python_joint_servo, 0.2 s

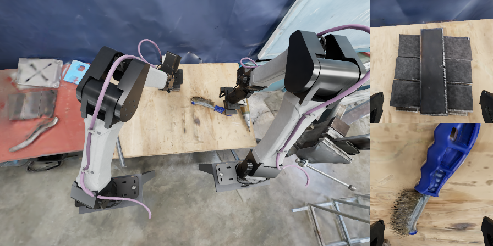R joints -12 128 56 -17 -13 78, 321 -270 81, 7 22 -97, -100 1 -7, 89. L joints -31 144 86 5 -16 -20, 498 -5 114, 63 -5 -77, -9 -100 -1, 90. Camera 63 2 741, 26 -9 -96, -13 -99 6
right.servo_j([-0.211, 2.235, 0.975, -0.289, -0.231, 1.361])
right.gripper.move(0.089)
left.servo_j([-0.539, 2.517, 1.495, 0.088, -0.285, -0.349])
left.gripper.move(0.090)

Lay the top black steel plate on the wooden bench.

right.servo_j([-0.204, 2.202, 0.970, -0.284, -0.246, 0.752])
right.gripper.move(0.090)
left.servo_j([-0.539, 2.517, 1.495, 0.087, -0.285, -0.349])
